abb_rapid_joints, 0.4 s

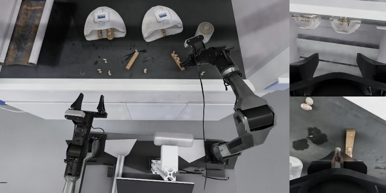R joints 17 101 -78 10 47 -17, 409 -150 67, 40 24 -89, -47 88 2, 8. L joints -4 0 3 -3 6 -3, 188 280 104, 99 -9 -5, 9 99 -10, 86. Camera -44 40 852, 31 2 -95, 5 -100 0
T_ROB_R: MoveAbsJ [17.0,101.1,-78.3,10.0,46.6,-16.7], vmax, fine, tool0;
T_ROB_R: g_MoveTo 8.2;
T_ROB_L: MoveAbsJ [-4.3,-0.1,2.7,-2.8,5.8,-3.4], vmax, fine, tool0;
T_ROB_L: g_MoveTo 85.8;

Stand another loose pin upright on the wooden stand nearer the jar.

T_ROB_R: MoveAbsJ [22.9,105.1,-77.8,6.8,41.0,-11.8], vmax, fine, tool0;
T_ROB_R: g_MoveTo 3.1;
